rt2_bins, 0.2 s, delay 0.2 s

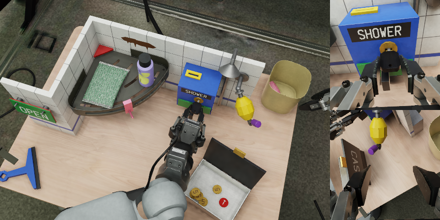R 537 -123 264, -3 56 -83, 81 -47 -35, 59. L 495 131 139, 94 2 -34, 1 -100 -4, 26. Camera 83 78 994, 41 14 -90, 32 -95 0

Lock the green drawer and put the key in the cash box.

0 128 128 128 128 128 128 103 124 128 128 128 128 128 255
